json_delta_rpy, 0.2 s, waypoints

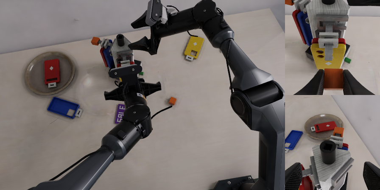R 536 -53 231, 26 84 -48, 95 -30 0, 76. L 412 -14 172, 79 -3 -61, -3 -100 1, 23. Camera 116 11 764, 37 -8 -92, -21 -98 0

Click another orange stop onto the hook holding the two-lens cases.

{"right": {"position": {"x": 0.5, "y": 21.8, "z": -4.8}, "rotation": {"roll": 1.1, "pitch": -0.6, "yaw": 0.9}}, "left": {"position": {"x": 3.3, "y": 6.6, "z": 3.1}, "rotation": {"roll": 0.4, "pitch": -0.5, "yaw": 1.0}, "grip": 0.00}}
